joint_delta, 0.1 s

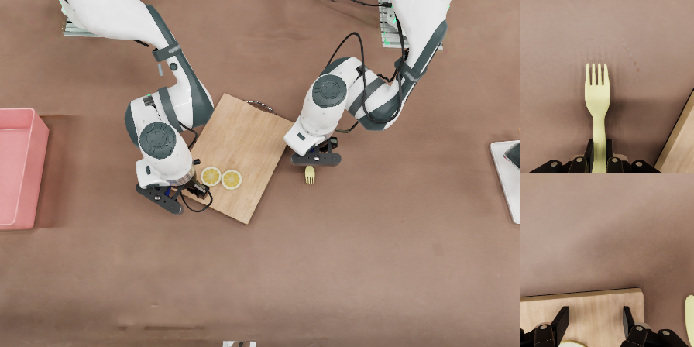R joints 41 44 -11 -92 13 135 53, 581 -161 23, -3 1 -100, -50 -87 0, 62. L joints -22 32 -15 -117 12 146 -46, 465 170 21, -2 0 -100, -1 -100 0, 16. Camera 896 21 1057, -33 1 -94, -2 100 2

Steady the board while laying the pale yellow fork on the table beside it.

R509539494524495523521501 L499501502502501498498484
